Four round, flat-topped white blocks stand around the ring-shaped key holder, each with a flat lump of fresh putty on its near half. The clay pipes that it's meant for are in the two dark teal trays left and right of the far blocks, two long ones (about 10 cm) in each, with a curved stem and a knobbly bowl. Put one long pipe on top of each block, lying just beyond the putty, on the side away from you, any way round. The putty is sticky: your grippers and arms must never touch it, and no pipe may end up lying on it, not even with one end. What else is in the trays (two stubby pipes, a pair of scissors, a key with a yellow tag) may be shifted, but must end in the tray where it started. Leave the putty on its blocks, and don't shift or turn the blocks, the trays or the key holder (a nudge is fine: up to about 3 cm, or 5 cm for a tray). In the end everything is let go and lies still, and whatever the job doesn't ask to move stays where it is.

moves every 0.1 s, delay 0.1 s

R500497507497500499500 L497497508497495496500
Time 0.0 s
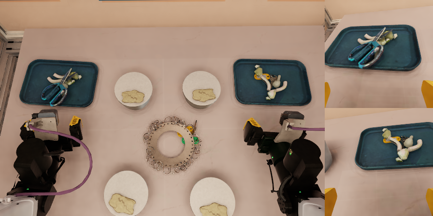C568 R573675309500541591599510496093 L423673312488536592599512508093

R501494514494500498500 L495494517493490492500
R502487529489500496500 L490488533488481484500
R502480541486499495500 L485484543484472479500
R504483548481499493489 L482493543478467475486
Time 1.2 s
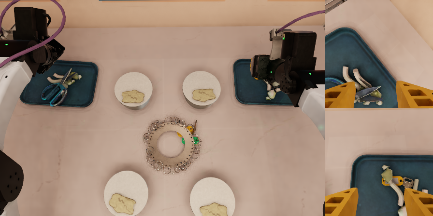C568 R574665351504576565600497497044 L413663359473581552563474573036

R510514492488501494500 L500523470480490491500
R509510490492501496500 L501519468484494495500
R508506495495501496500 L501513478489496497500
R507504498496501497500 L500509485493497498500
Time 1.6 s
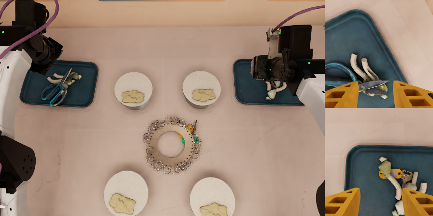C568 R575668349506582557600494498041 L413667356476589538554480582033

R507503499497501497500 L500508488494498498500
R506502500498500497500 L499507492495498498500
R505502500 L499505494496499499500
R504502500 L498504498
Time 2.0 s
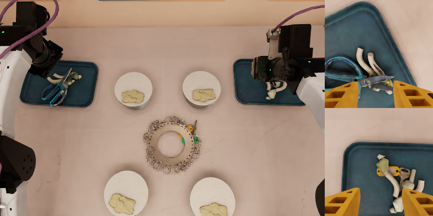C568 R576669349508583554600492498041 L413668353477592533552483584033

R502500501 L498502499
L498501501
L499500502
L500500502
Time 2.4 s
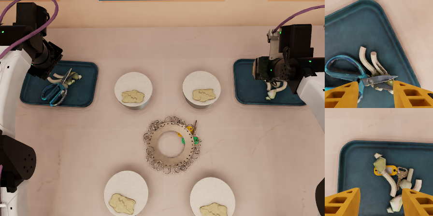C568 R577669349509584554600491498041 L412669352477592531552484584033

L500500502
L500499502
hold
hold
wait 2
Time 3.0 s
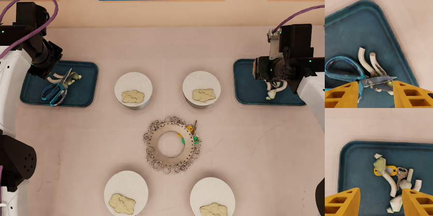C568 R577669349509584554600491498041 L412669353477592532552484584033

R500512504501500501500 L498512502499502499494
R501524508503500500500 L495523503498504497494
R501537513504500500500 L493537505497505496491
R502547516504499500500 L491547508497507495493
R502539514504499500500 L494540509498507496500
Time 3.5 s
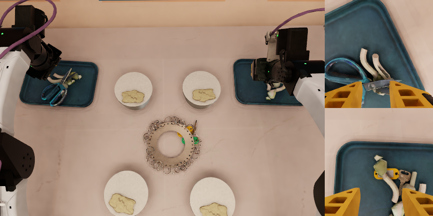C568 R577673350509583555600491498041 L411672352479593530552484584024

R502531516505499500500 L497535511500506497500
R502523519505500501500 L499529513502505499500
R501519520505500501500 L500525513502505500500
R500517519504499501500 L499525511502504500500
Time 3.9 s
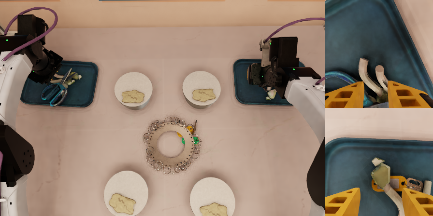C568 R578687354509583554599490498041 L409684354483595528554485583021

R500507517505499501500 L499521509501503500500
R499499517506499501500 L498515508502503500500
R499496514506499501500 L499510507502503500500
R498496512506499501500 L499508505
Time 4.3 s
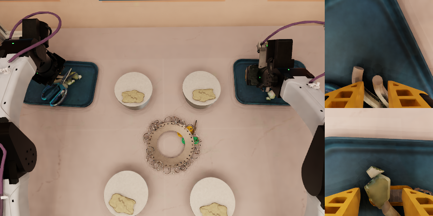C568 R578692356510584554599490497041 L408689356484595528555485582021

R498497509505499501500 L500507504
R498497508504499501500 L500507503
R498498507504499501500 L500507502
R498498507504499501500 L500507502
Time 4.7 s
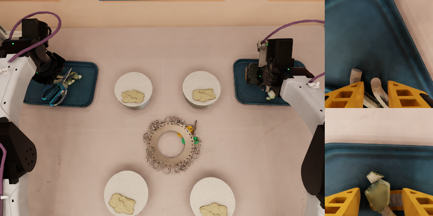C568 R578691357510583555599490497041 L408689356484594529555484582021

R498498506503499501490 L500507501
R499500504502499501490 L500506499
R499501501501500501488 L500505497498500500490
R499501500500500501492 L500504496497500500490
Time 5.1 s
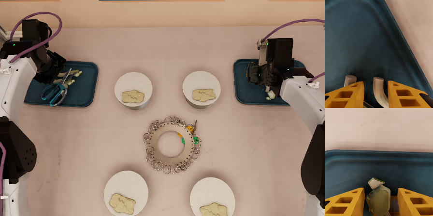C568 R578690359510581558599490497030 L408690358484593532557482581018

R499501500500500501481 L500503496497500500484
R499502499499500501484 L500503496498500500488
R499502499499500501485 L501505495497500500494
R499502499499500501485 L501506495
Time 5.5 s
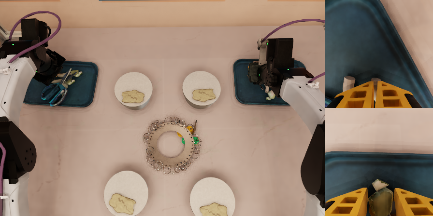C568 R579690359510581558599490497025 L408689359484593533557481580000

R499497499499500501485 L493505498498500500500
R499492499 L485504501499500500500
R499486499 L477503504500500500500
R499481498 L470502506501499501500
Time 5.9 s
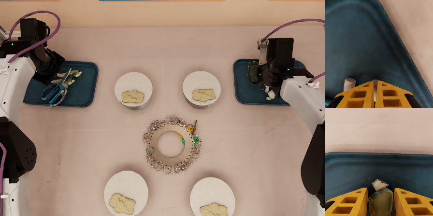C568 R578690359509581558600490498025 L407689359485593533557481580000

R498476495 L468498507502499501500
R497472492 L469489509504500502500
R494465489 L473472507507501502500
R491456488 L476455506510501502500
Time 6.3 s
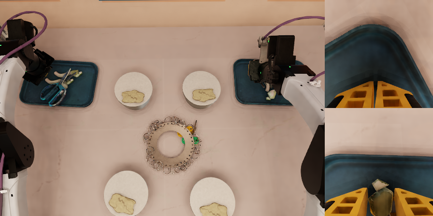C568 R578689359509582557600491498025 L397692360484593532556482581000

R490454490 L484451506510501502500
R492452493503501500490 L489449507511501503500
R492455495504501500490 L493446510512501503500
R492460495504501500490 L496444511513501503500
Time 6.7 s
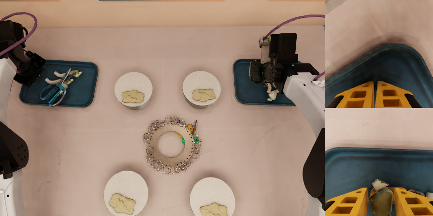C568 R578686357509583555600491498025 L392692358484594530556483581000

R492463495504501500490 L496442514514501503500
R492463495503501500490 L494442514514500503500
R492463494503500500490 L493442515514500503500
R492464494503500500490 L494443515514500503500
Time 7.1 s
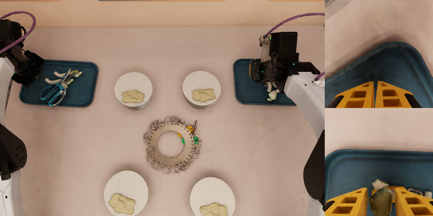C568 R578685357509583555600491498025 L392690358484594531557483581000

R492464496504501500490 L495443515514500503500
R493464496504501500490 L496447514514500503500
R493466496504501500490 L497448514514500503500
R493466496504501500490 L497448514514500503500
